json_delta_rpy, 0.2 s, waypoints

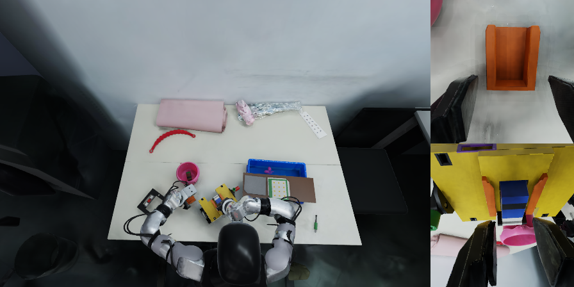R 241 40 162, 38 31 -87, -59 81 3, 34. L 273 221 32, 15 -21 -97, -81 -59 0, 64. Camera 15 51 1146, 47 3 -88, 4 -100 -1

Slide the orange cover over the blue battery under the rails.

{"right": {"position": {"x": -4.2, "y": -1.8, "z": 3.9}, "rotation": {"roll": 0.5, "pitch": 1.2, "yaw": 0.0}, "grip": 0.43}, "left": {"position": {"x": 0.2, "y": -1.0, "z": -5.0}, "rotation": {"roll": 0.3, "pitch": 0.2, "yaw": -0.4}}}
